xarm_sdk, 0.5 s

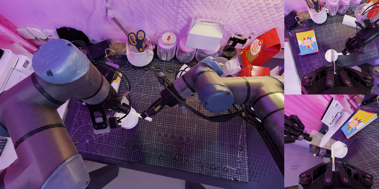R 386 44 202, -50 69 -52, 60 -16 -78, 10. L 374 130 303, -2 -8 -100, -26 -96 9, 5. Camera 271 -21 809, 31 14 -94, 15 -98 -9
right.set_servo_cartesian([386.3, 43.8, 202.2, -123.8, -19.6, 48.4])
right.set_gripper_position(98)
left.set_servo_cartesian([374.0, 129.7, 302.5, 175.1, 0.1, -15.1])
left.set_gripper_position(53)

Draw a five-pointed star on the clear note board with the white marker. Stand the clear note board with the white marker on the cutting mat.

right.set_servo_cartesian([343.6, 56.0, 235.9, -145.4, -27.7, 57.3])
right.set_gripper_position(4)
left.set_servo_cartesian([374.0, 129.8, 302.5, 175.1, 0.0, -15.1])
left.set_gripper_position(2)
